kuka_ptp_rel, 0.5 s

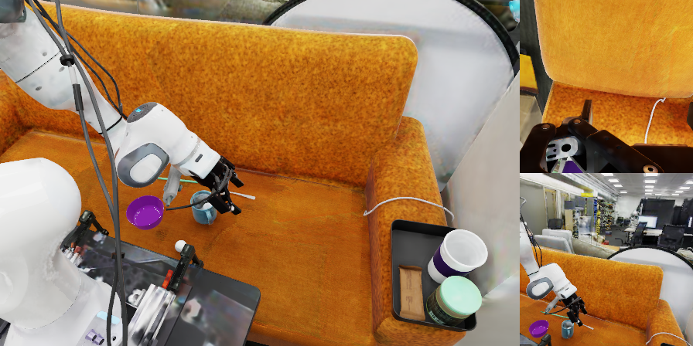R joints 46 59 -30 -139 67 188 31, 405 -161 268, 9 -57 -81, 95 29 -10, 88. Camera -74 -383 1065, 57 20 -79, 33 -94 0

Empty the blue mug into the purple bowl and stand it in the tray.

PTP_REL {A1 26.52, A2 16.49, A3 -9.75, A4 9.30, A5 -10.94, A6 -25.32, A7 35.44}
GRIP(88.0)
